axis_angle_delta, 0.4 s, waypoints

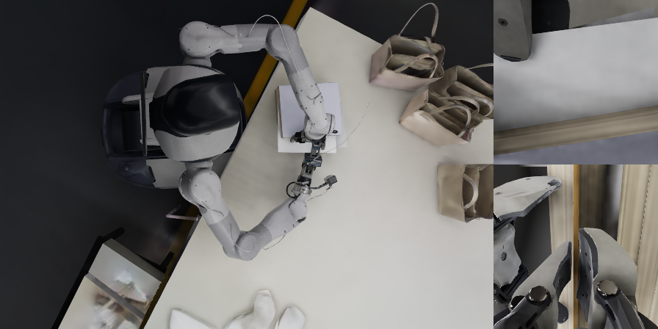R 446 -121 120, 31 95 0, 0 0 -100, 3. L 418 -89 124, -3 -26 -96, -99 12 0, 126. Camera 109 -174 2016, 3 0 -100, 100 -1 3

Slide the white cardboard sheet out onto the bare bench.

right position: 0.6 -8.4 0.1; rotation: -0.22 -0.19 -0.96 0.9; gripper: 0.0
left position: 0.0 0.0 0.0; rotation: 0.72 -0.53 -0.45 0.1
